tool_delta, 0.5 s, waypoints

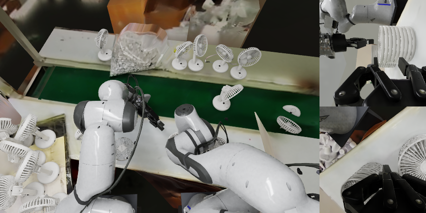R 171 917 219, 24 94 -24, -65 34 68, 0. L 13 960 381, 70 -1 -71, 0 100 -1, 50. Camera 1052, 0 88 47, 100 0 0

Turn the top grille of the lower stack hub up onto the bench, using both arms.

R503500500499500500500 L499500502499500500499
